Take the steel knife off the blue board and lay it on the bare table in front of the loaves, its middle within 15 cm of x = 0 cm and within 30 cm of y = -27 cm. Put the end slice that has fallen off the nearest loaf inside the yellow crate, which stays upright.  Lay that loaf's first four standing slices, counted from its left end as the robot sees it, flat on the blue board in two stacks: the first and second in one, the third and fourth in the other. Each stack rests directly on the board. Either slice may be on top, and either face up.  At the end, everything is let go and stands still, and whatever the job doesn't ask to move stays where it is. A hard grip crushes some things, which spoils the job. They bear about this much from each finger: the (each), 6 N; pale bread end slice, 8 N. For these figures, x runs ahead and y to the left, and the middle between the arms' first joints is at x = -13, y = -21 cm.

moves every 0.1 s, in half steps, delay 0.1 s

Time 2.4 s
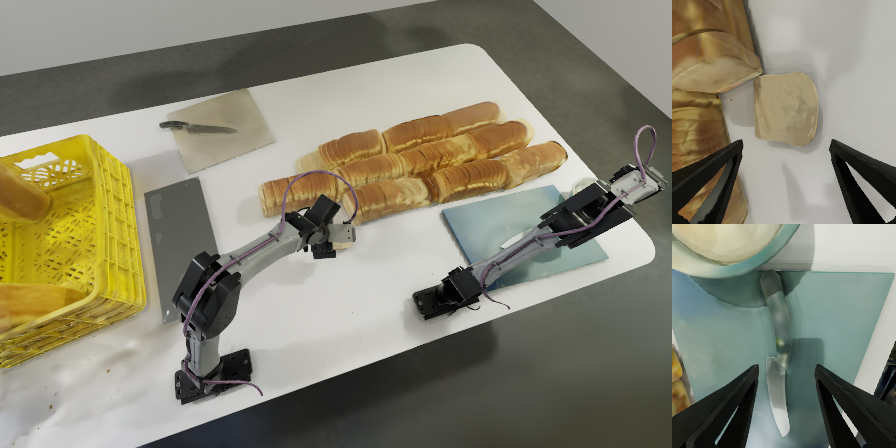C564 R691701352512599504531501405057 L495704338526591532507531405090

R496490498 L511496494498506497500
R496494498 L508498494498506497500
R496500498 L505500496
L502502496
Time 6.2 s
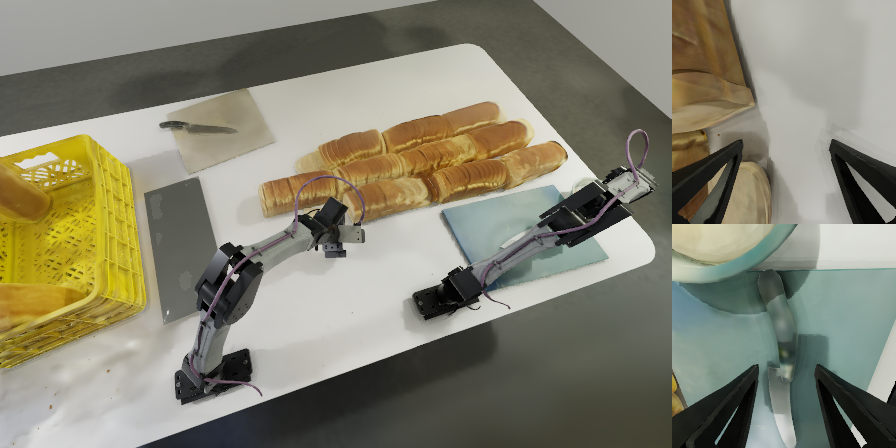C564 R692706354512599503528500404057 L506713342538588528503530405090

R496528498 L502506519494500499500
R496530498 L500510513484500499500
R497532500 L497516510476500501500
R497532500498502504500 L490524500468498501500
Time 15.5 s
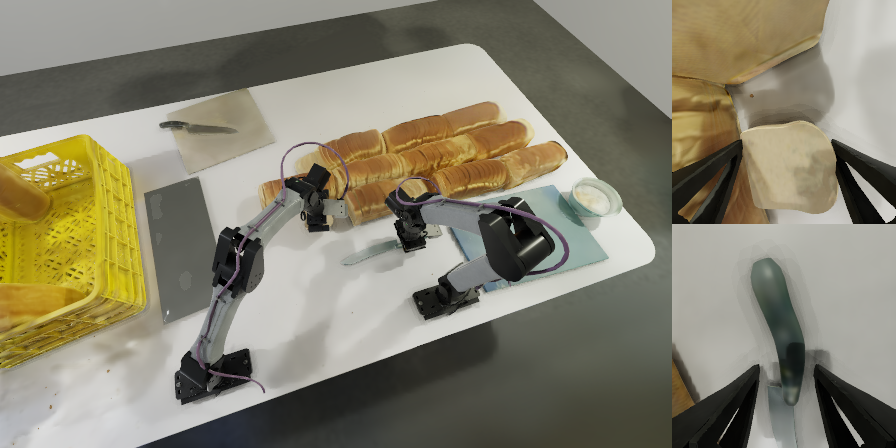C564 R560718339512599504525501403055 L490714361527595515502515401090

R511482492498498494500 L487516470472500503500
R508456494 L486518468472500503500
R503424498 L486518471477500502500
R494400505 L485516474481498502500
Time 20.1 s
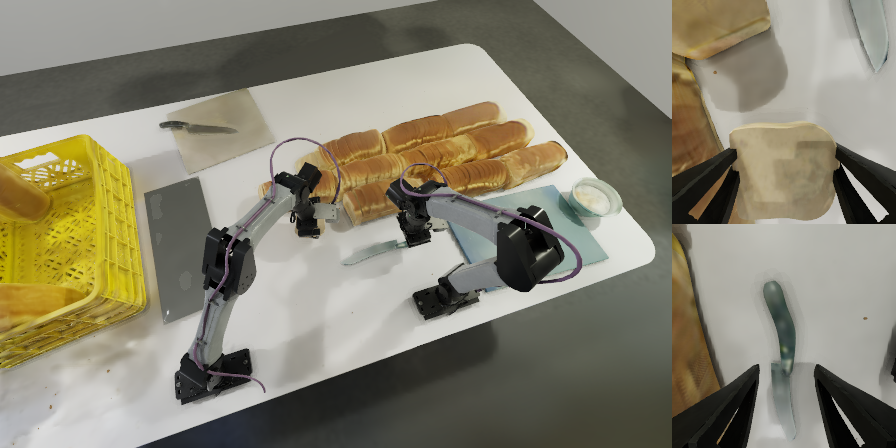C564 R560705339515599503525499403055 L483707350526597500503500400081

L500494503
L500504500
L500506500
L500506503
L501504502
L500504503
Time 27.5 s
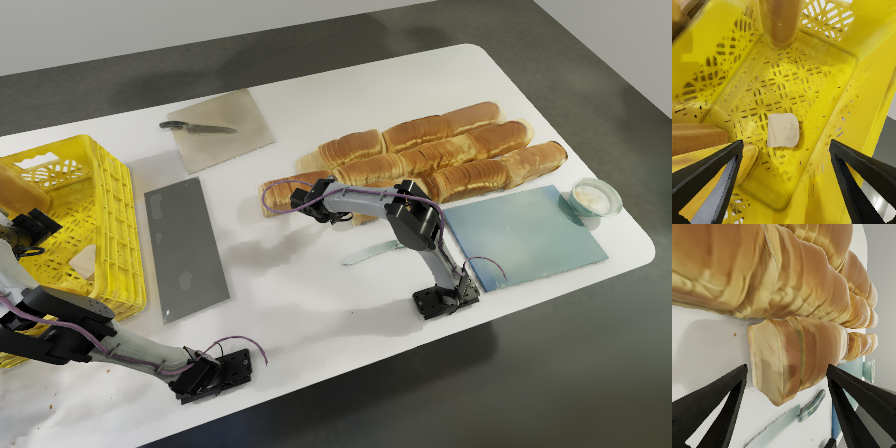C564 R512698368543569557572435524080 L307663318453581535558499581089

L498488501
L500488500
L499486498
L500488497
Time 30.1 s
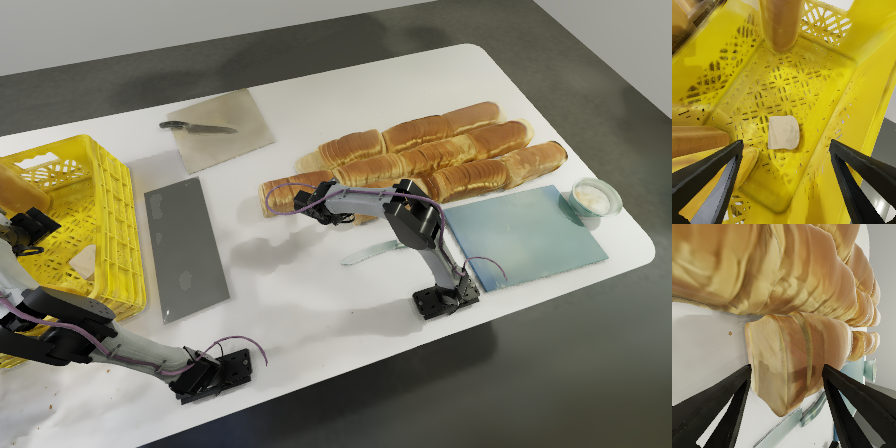C564 R514702368544569557572435523072 L307662318451579535558500582089

R498508501
R498508501
R498510501
R498510501
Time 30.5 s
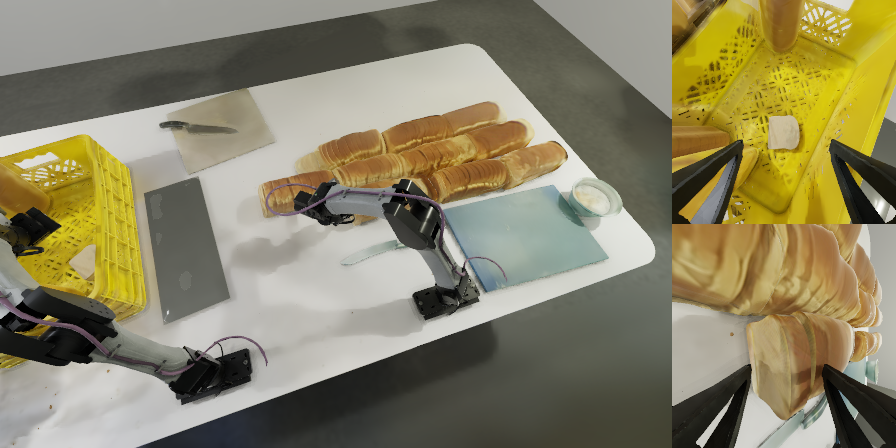C564 R514703368544569557572435523072 L307662318451579535558500582089

R498512501
R498514501
R498512501
R498510501
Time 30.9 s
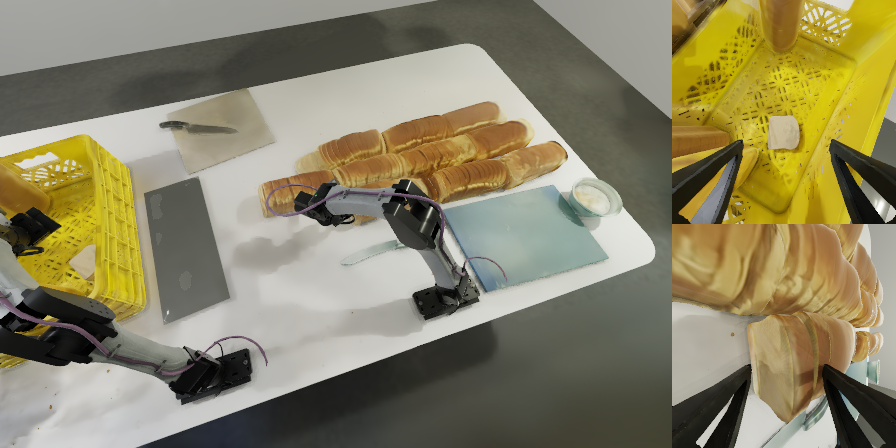C564 R514704368543570557573435523072 L307662318451579535558500582089

R500510500
R500510500
R498508501
R500500500500500500500
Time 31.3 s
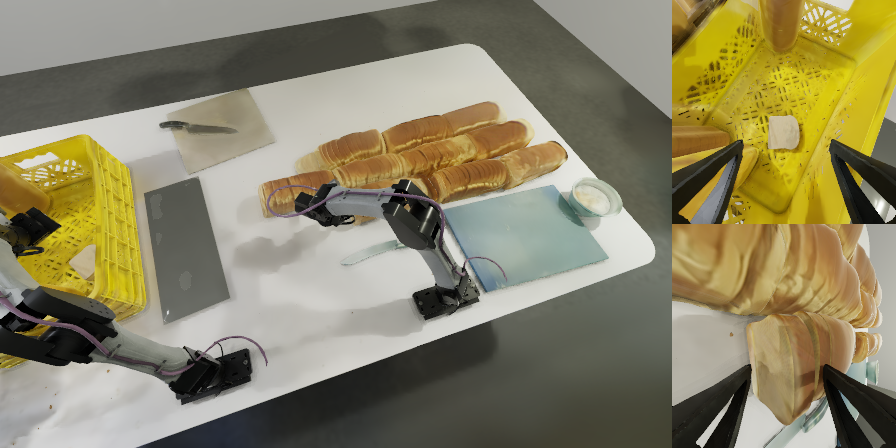C564 R514704368544569558572435523072 L307662318451580535558500582089

R500500500
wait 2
R504494502
R507490502497500502500
R507494502
R506498501
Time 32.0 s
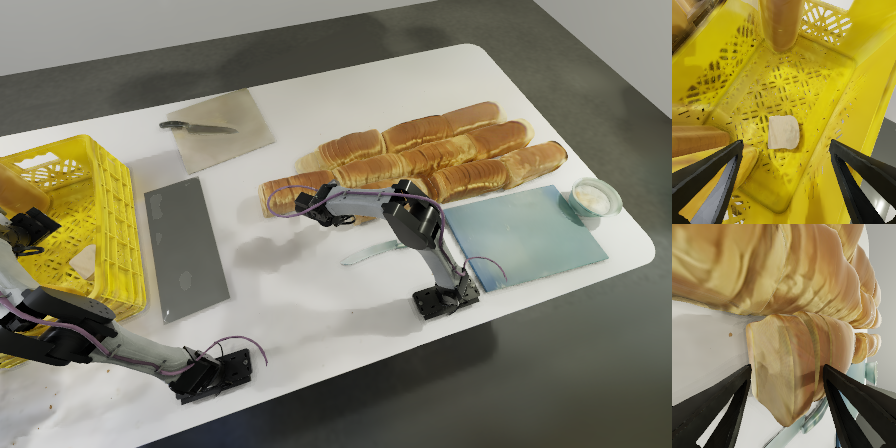C564 R514704369544569558571434524072 L307662318451580535558500582089

R500504500
R494510499499502506500
R488506497499502506494
R484502495498502507494
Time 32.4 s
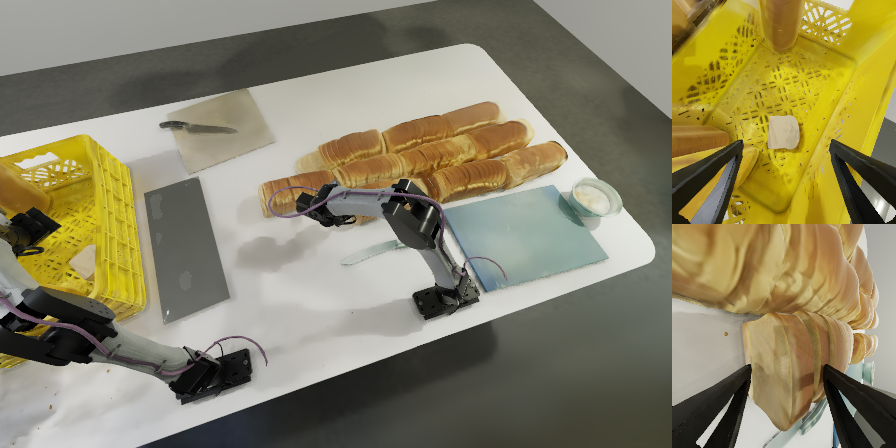C564 R515705369545567559570433524069 L307662318451580535558500582089

R477500492498502507488
R470498490497504510488
R467498489496504508488
R468500484496502505488
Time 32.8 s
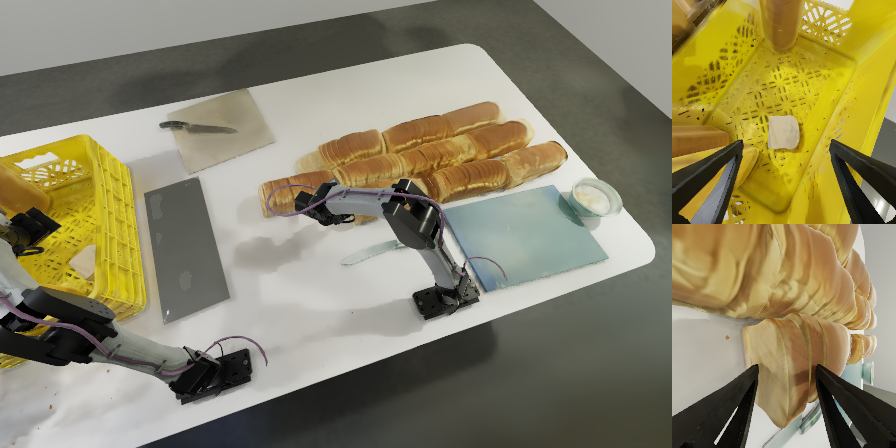C564 R514703370545567559571433523055 L307662318451580535558500582089

R472502483495502504488
R477502482495502504488
R482494486494504502490
R485486486494504502494
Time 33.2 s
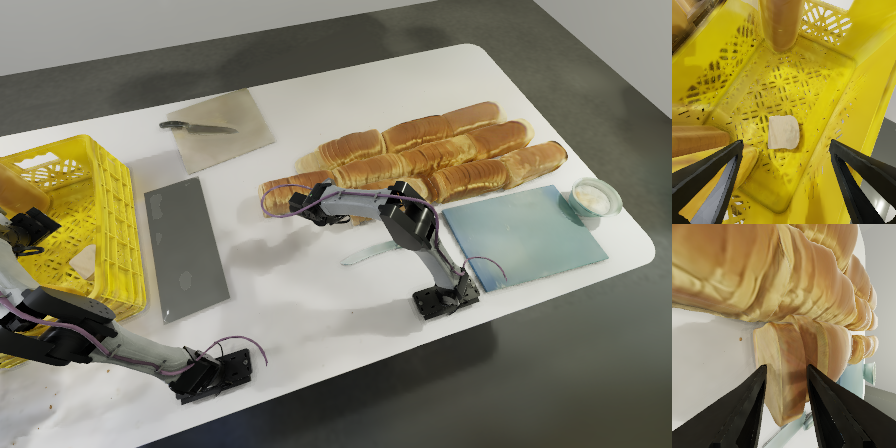C564 R510702369543568559572434523036 L307662318451580535558500582089

R488480487494504502500
R492476486
R498478487496502498509
R503484490498500497509
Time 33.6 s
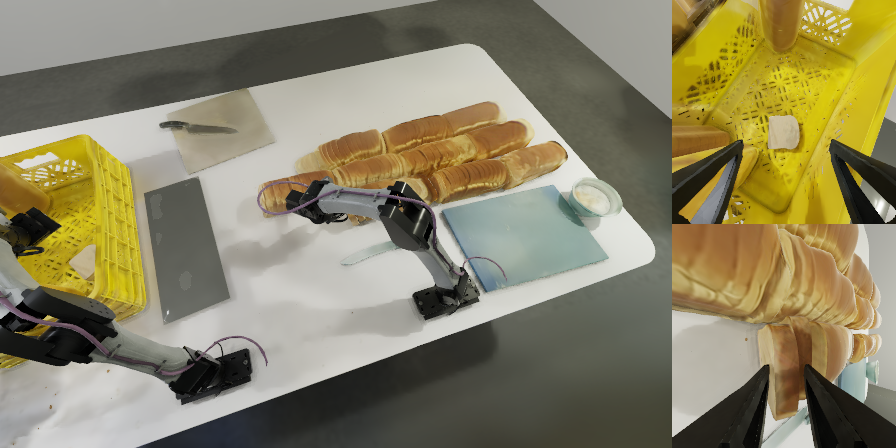C564 R508700368543569558573436523036 L307662318451580535558500582089

R510488493498500497518
R514490495499500498513
R516492495499500498507
R515488496
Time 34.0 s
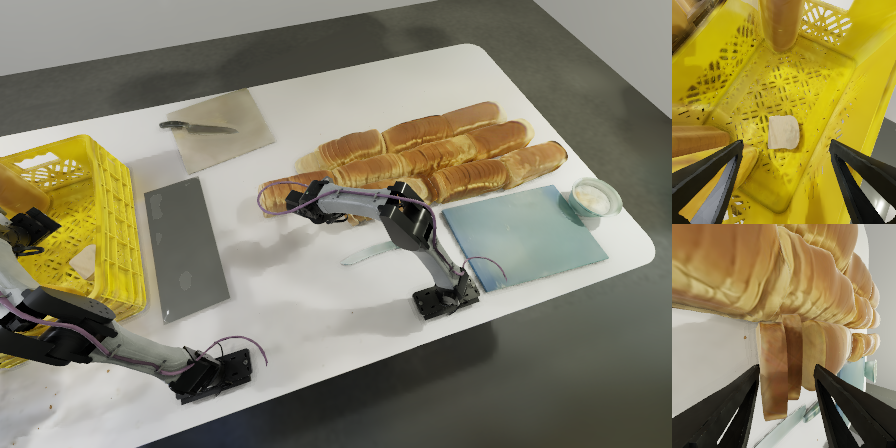C564 R509701367544569557572434524055 L307662318451580535558500582089

R504480499
R501474502
R500472500
R501472502
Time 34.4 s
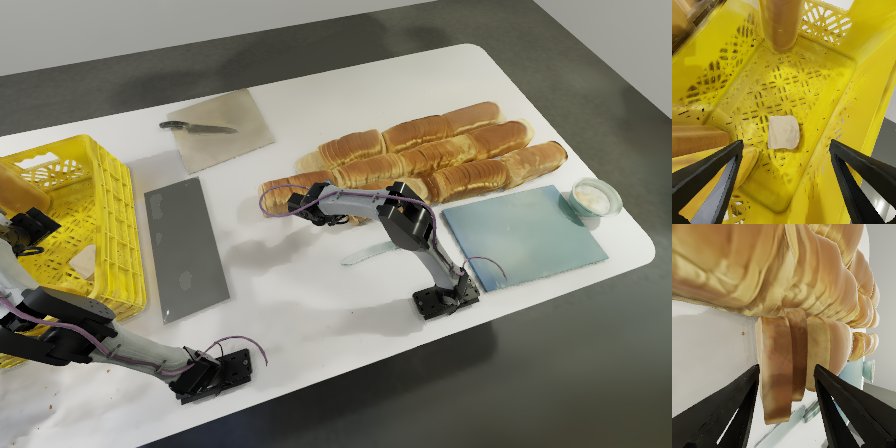C564 R510702367545569557571434524055 L307662318451580535558500582089

R503472500
R503474500
R502480499
R503492498
R503500498
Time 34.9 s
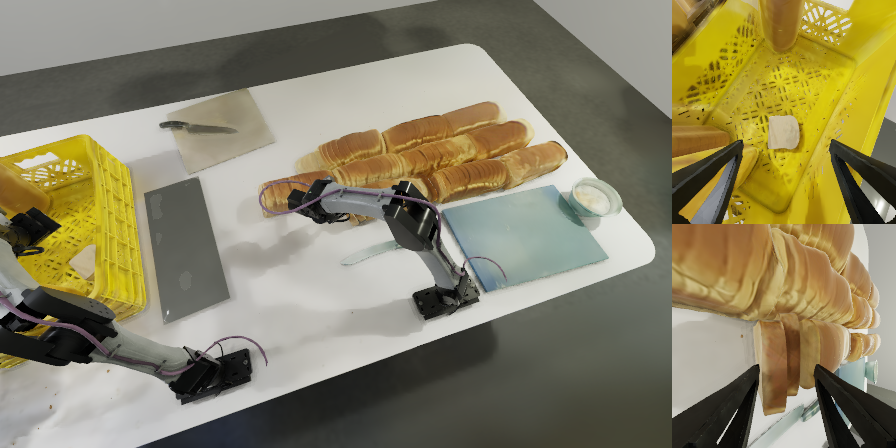C564 R510698368542570558573436523055 L307662318451580535558500582089

R503502498
R503502498
hold
hold
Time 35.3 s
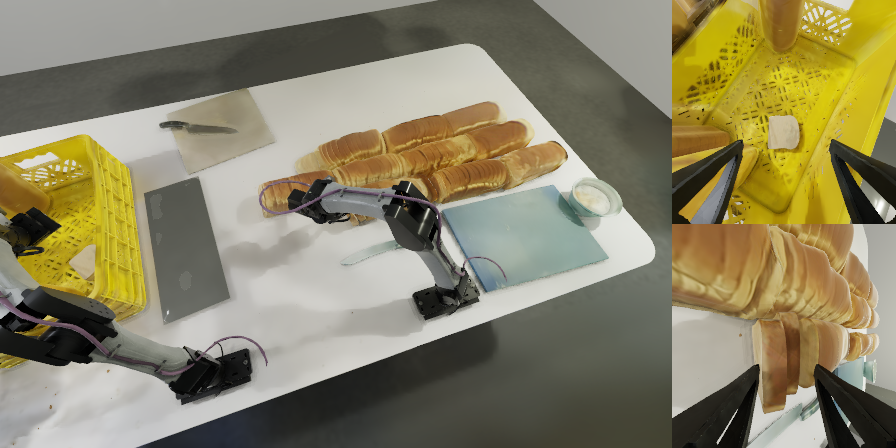C564 R510698367543570558573436524055 L307662318451580535558500582089

hold
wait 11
R501512502496500508500
R504520502495500516500
R506526505492500523500
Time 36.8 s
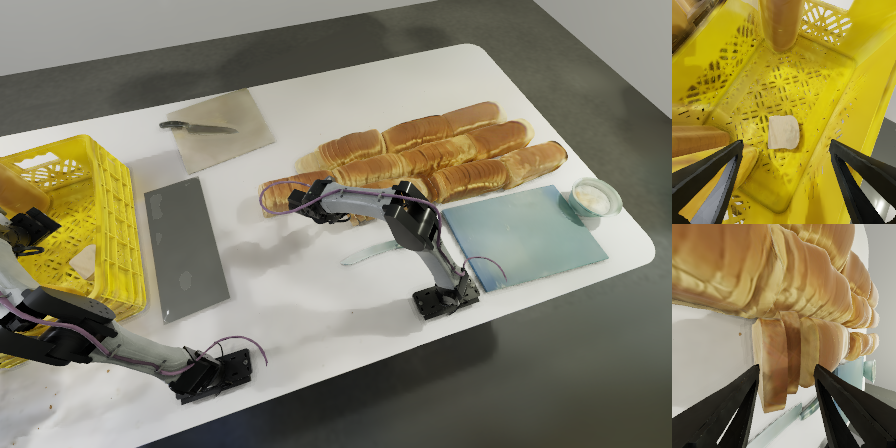C564 R511700367543570557572436524055 L307662318451580535558500582089

R502516509494500532500
R491508514495500541500
R485508514497498542500
R484512515495498541500
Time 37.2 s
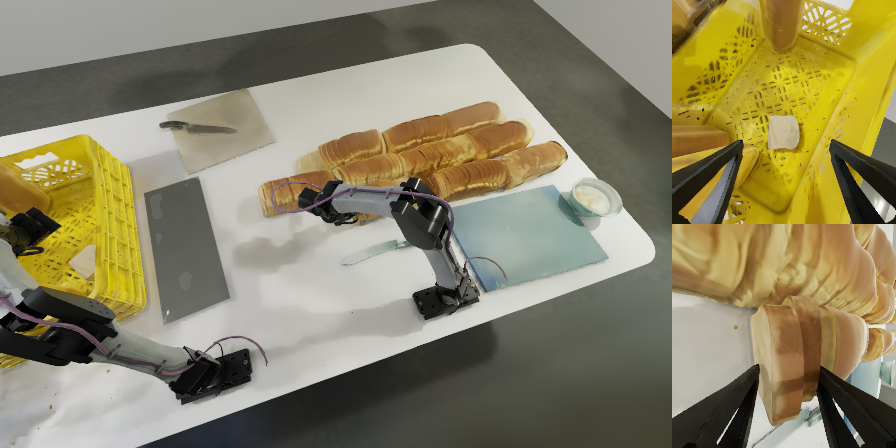C564 R515705367537577552578444527055 L307662318451580535558500582089

R482516513495498541500
R480508513497498532500
R477498509501496524500
R474490509503496518495
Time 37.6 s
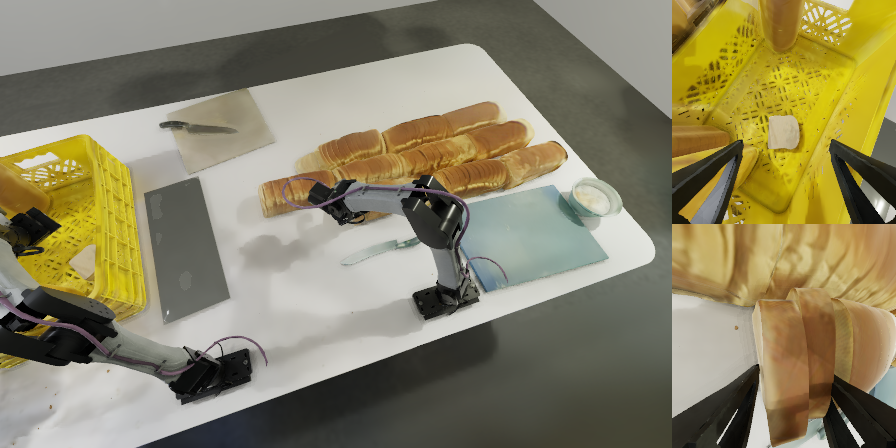C564 R516709367527584548585456528055 L307662318451580535558500582089

R480488507504496515495
R482486506504498512500
R485486506504498509500
R489486506503498508500
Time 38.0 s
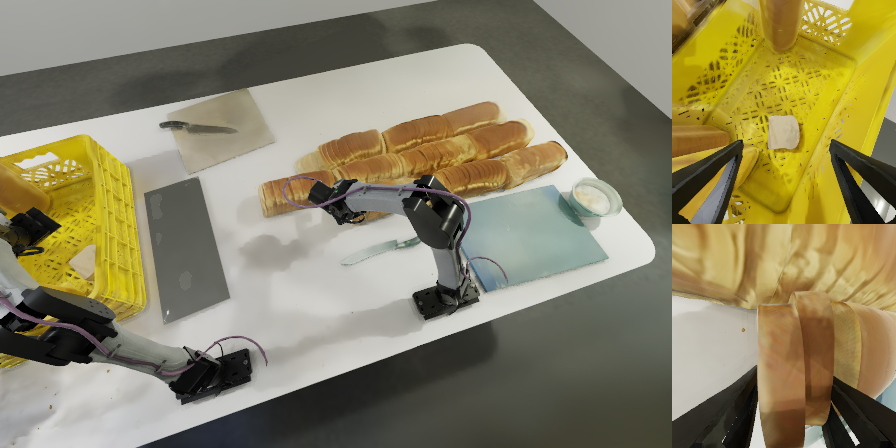C564 R514708368524584548586459529051 L307662318451580535558500582089

R492490503502500506500
R497496502502500503495
R498500501500500500495
R503504500499500498495
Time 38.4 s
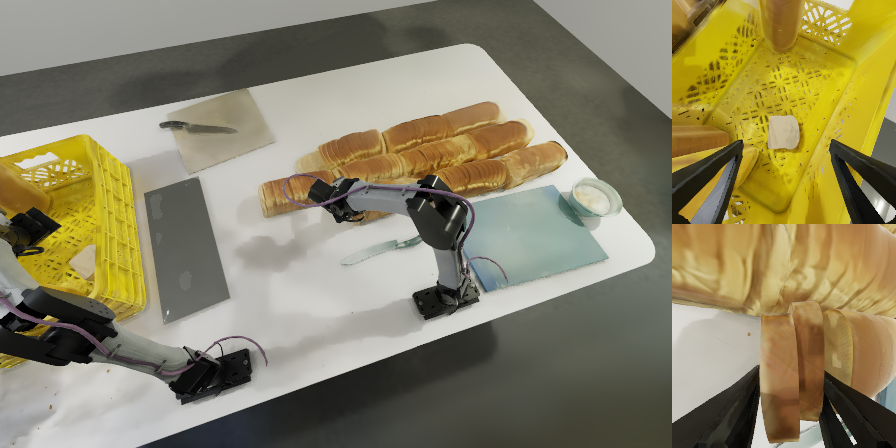C564 R513707368521584550588461529047 L307662318451580535558500582089

R503504500499500498495
R503502500499500498495
R503502500499500498495
hold
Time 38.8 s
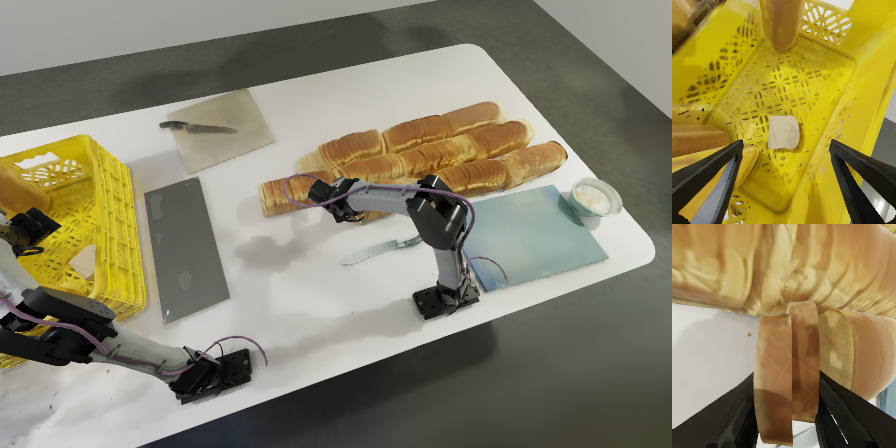C564 R513707368521584549588461529041 L307662318451580535558500582089

hold
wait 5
R494492499
R492484499
R488474497
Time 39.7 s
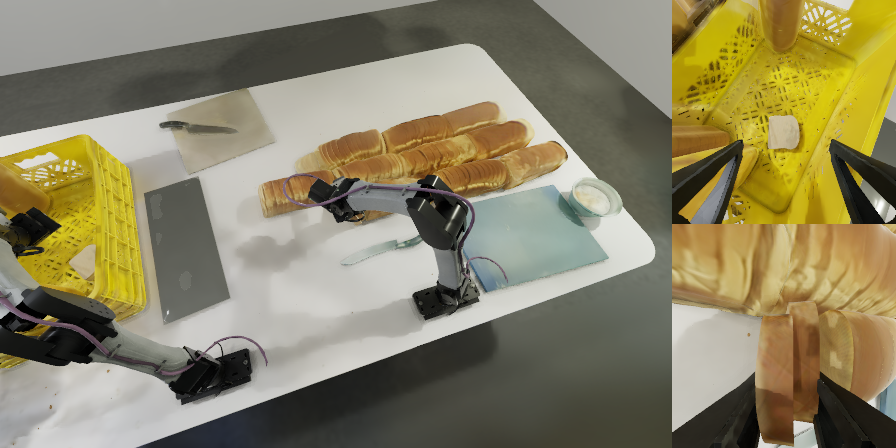C564 R513707368521584549588461529039 L307662318451580535558500582089

R483466498
R485474496
R490482497
R494492495
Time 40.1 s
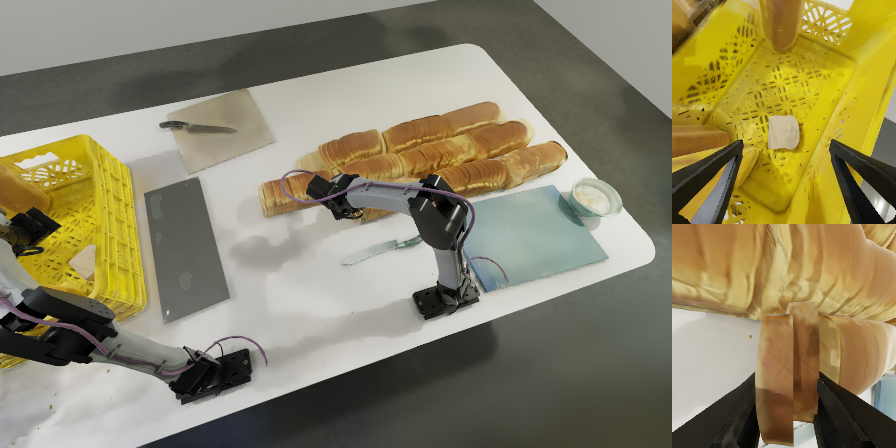C564 R512703369521585549587461529039 L307662318451580535558500582089

R494494495
R490492497
R490492497
R490492497
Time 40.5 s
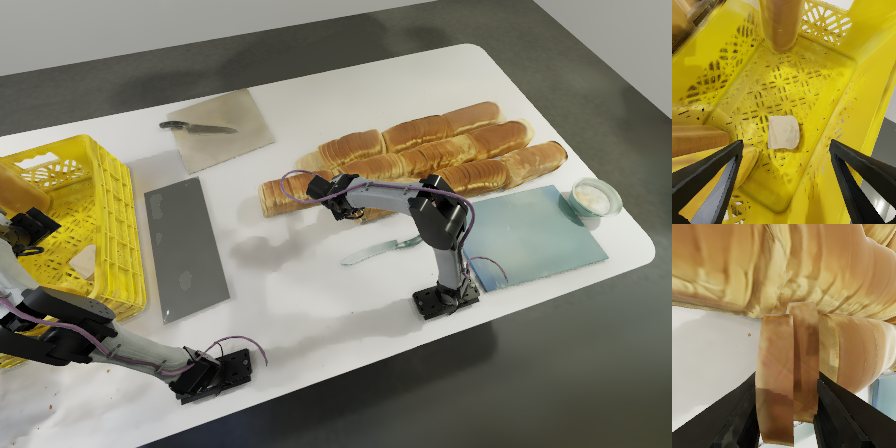C564 R512703368522585549587461529039 L307662318451580535558500582089

R493496498
hold
hold
hold
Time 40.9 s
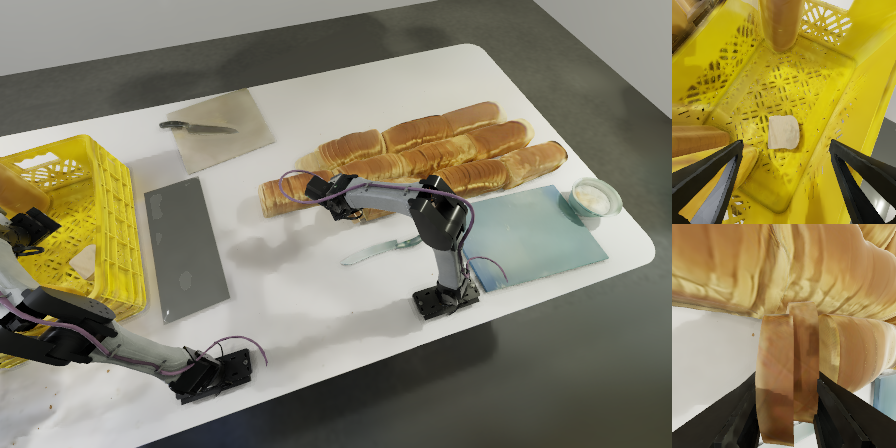C564 R511703368521585549588461529039 L307662318451580535558500582089

hold
R502458489
R503418473
R504380462
R508358454
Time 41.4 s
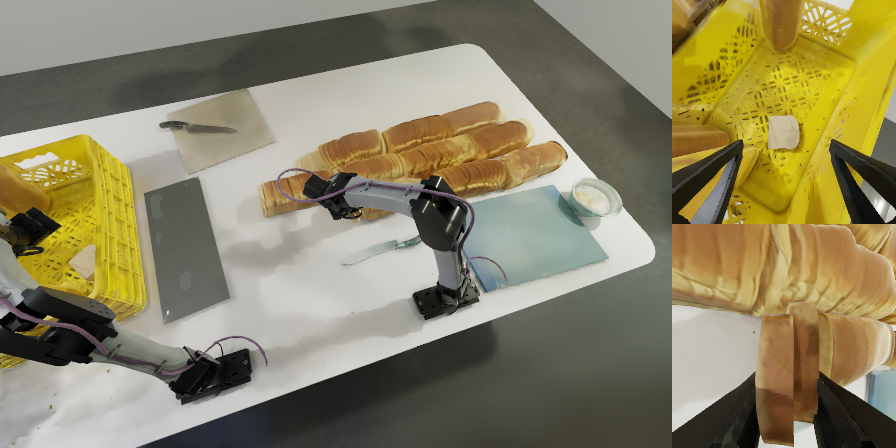C564 R510698366521585549587461529039 L307662318451580535558500582089

R537358455504510505500
R565372457504520505500
R624416473508548517500
R665452487513574530500
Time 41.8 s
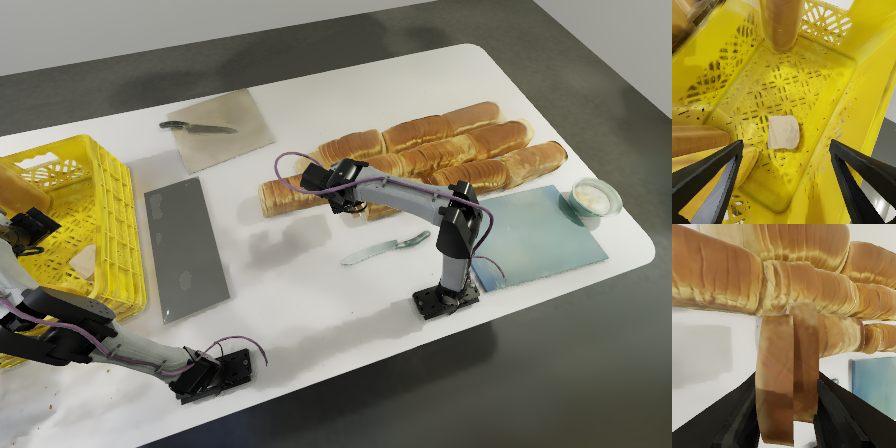C564 R512677360518585550591466524039 L307662318451580535558500582089

R694482500517592540500
R698496508522598546500
R680504508530596547500
R669508506536592548500
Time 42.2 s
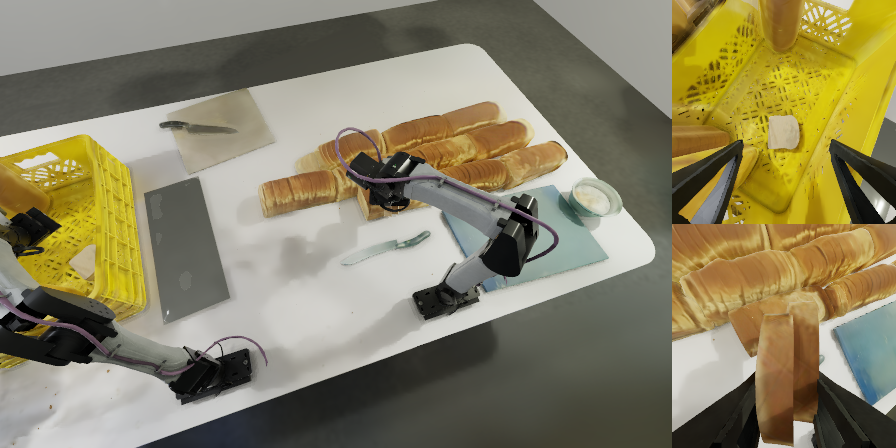C564 R544672359526584547596482479039 L307662318451580535558500582089

R665510504539588546500
R665510504542588543500
R664512503546584538500
R661514502548580534500
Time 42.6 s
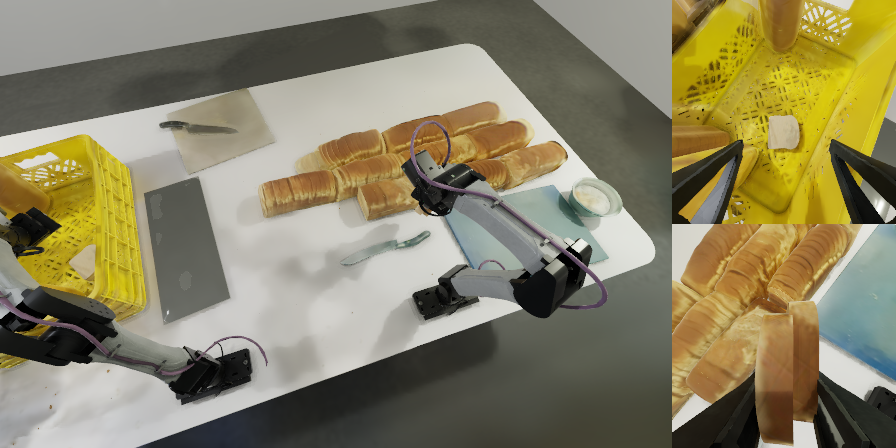C564 R574673358533581548575509434039 L307662318451580535558500582089

R659516499550574530500
R659516499553572528500
R657516500555566521500
R657514503558562514500
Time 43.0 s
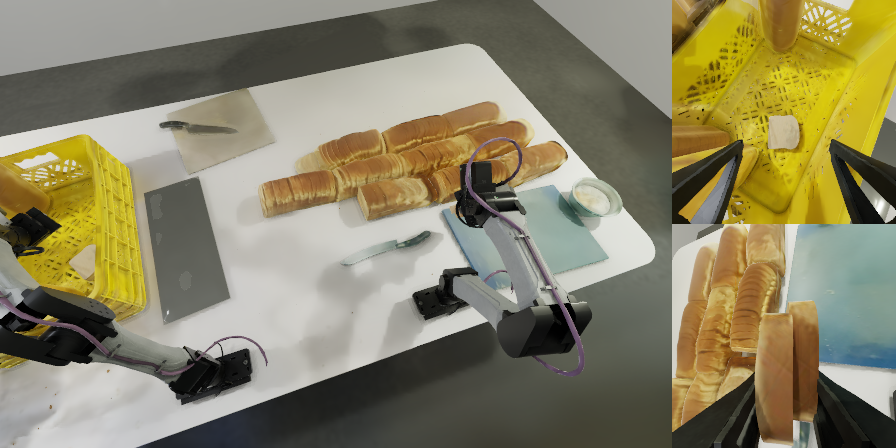C564 R604676353546576546531535412039 L307662318451580535558500582089

R657514503560558508500
R660508504564556502500
R661502502566554496500
R664496503567554490500
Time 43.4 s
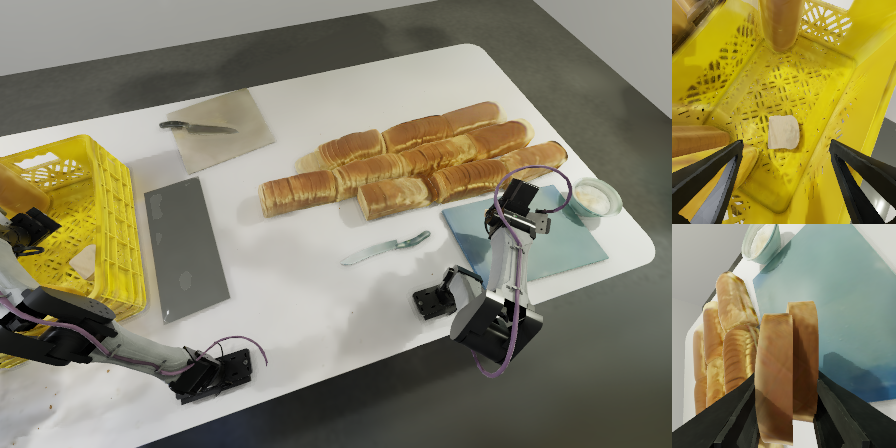C564 R634683344562568539486558420039 L307662318451580535558500582089

R664496500567554483500
R662492494568554474500
R660488488568554467500
R660478484569558462500
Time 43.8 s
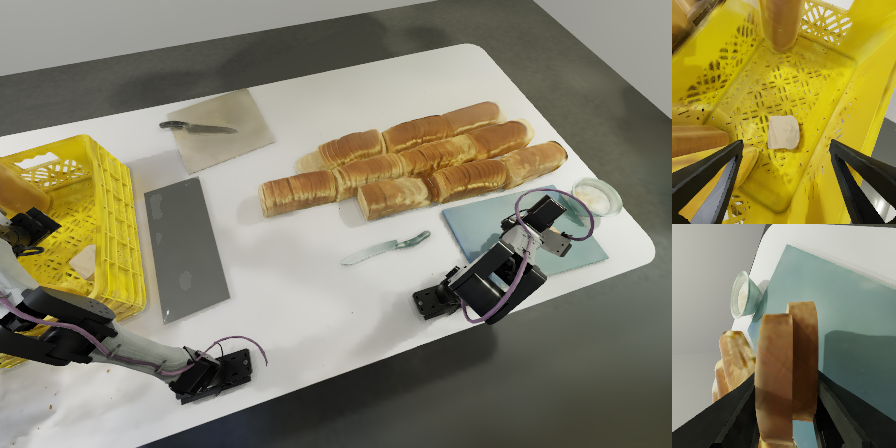C564 R655691339573562530464571440039 L307662318451580535558500582089

R630486493559542462500
R597494500547530460500
R564504510537514460500
R544514512530508463500
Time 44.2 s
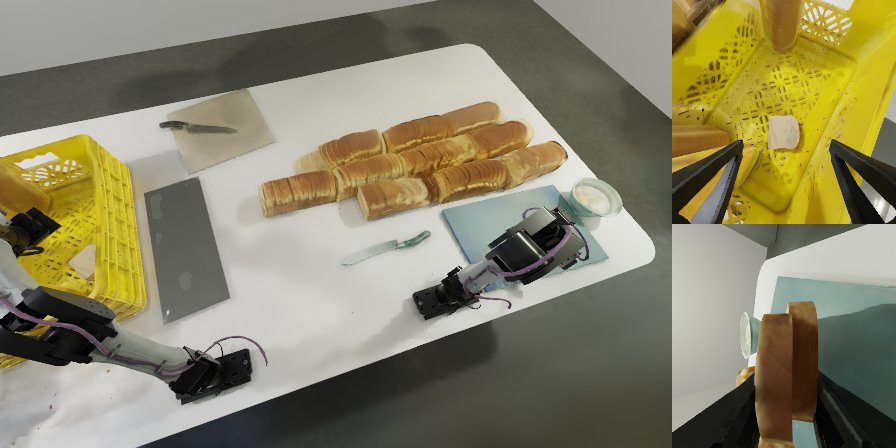C564 R672699337583551523458583464039 L307662318451580535558500582089

R529506509525504467500
R522492506523502468500
R511498502518500474500
R504504499513500478500
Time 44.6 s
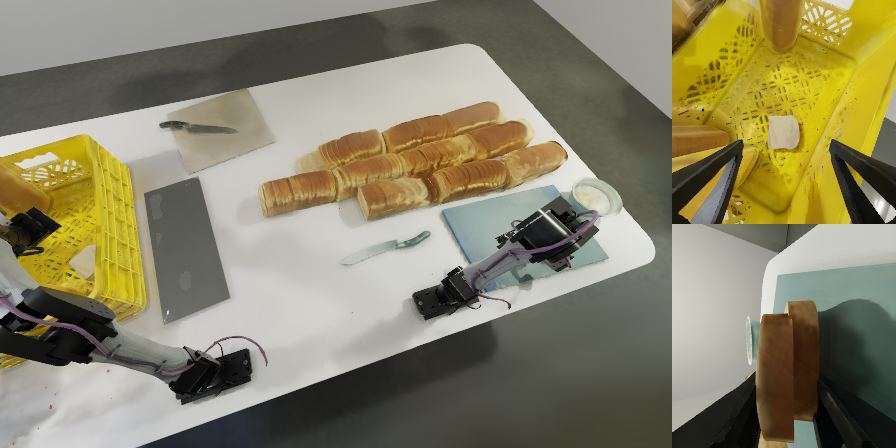C564 R677705339589539525467591474039 L307662318451580535558500582089

R499502496509500486500
R495500494504500492500
R494500492499498496500
R494504492497498500500
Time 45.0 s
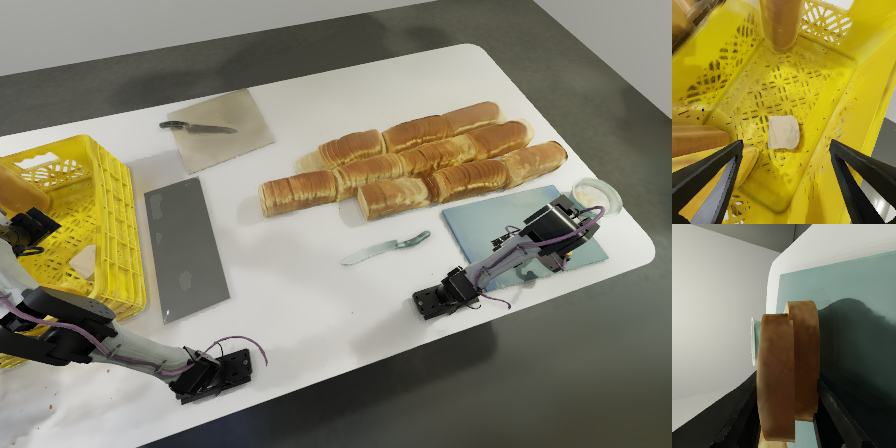C564 R678706339590535526470593477039 L307662318451580535558500582089

R494502492494498502509
R491500492492498503509
R488496487491498504514
R485486484491498502509
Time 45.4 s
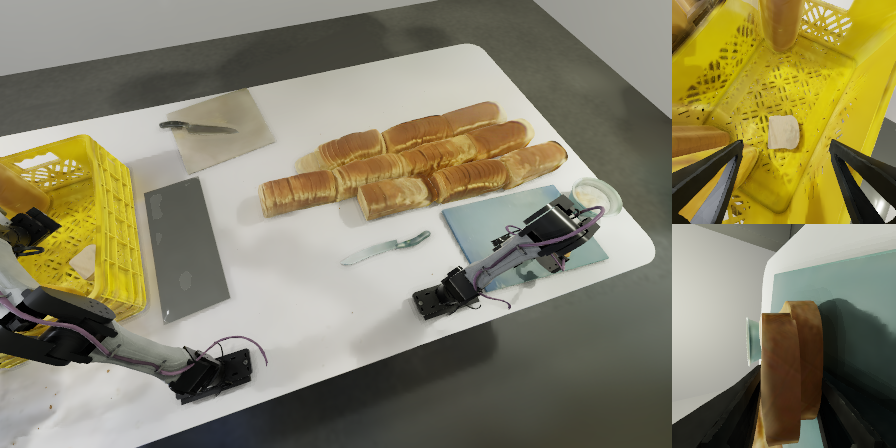C564 R677708339589539525467591474051 L307662318451580535558500582089

R477488475491498502505
R468496467491498504500
R459502458488498507500
R457500459488498507500
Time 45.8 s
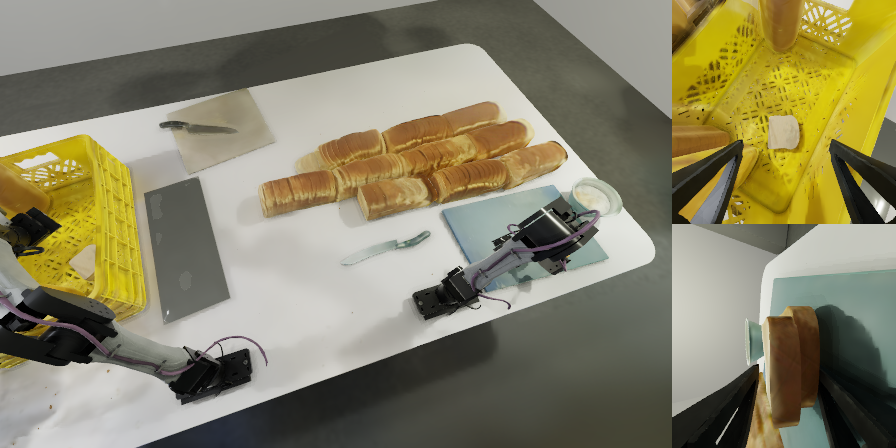C564 R674706336588542523465590473056 L307662318451580535558500582089

R461488467484496512500
R463482470480494517500
R472492479482494516500
R479510485485494514500
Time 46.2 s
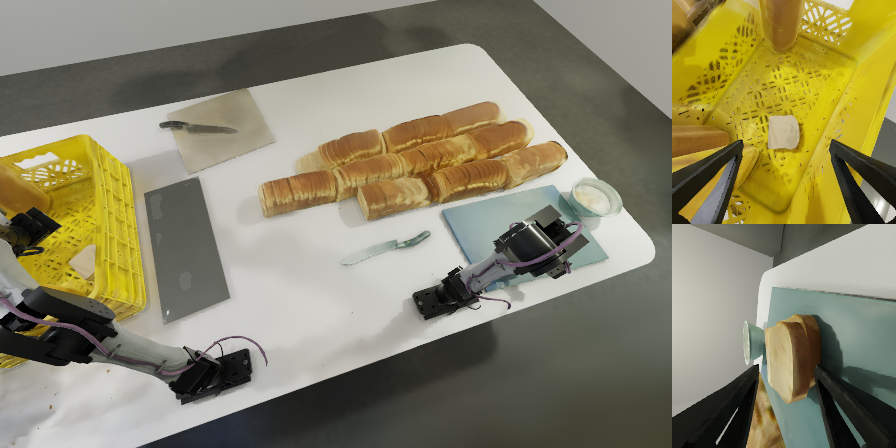C564 R670702331587546521462587469056 L307662318451580535558500582089

R484526492488494511500
R489520496492494506500
R496510498496496501500
R497506500
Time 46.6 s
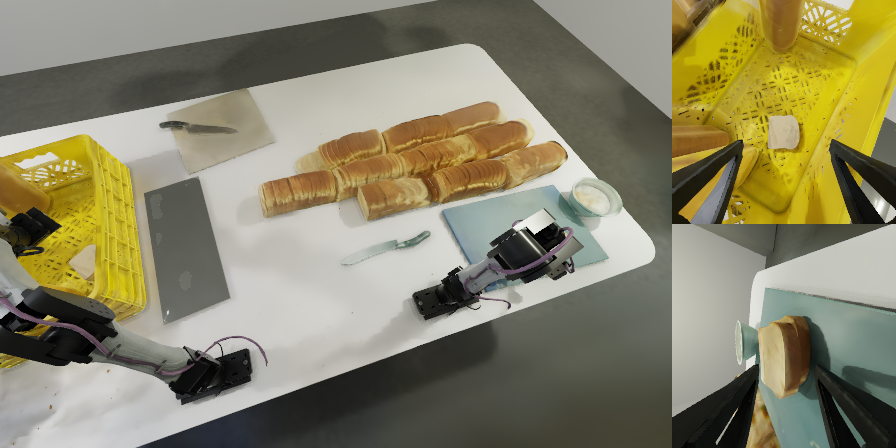C564 R668703330584551519457583465056 L307662318451580535558500582089

R497504500
hold
hold
hold
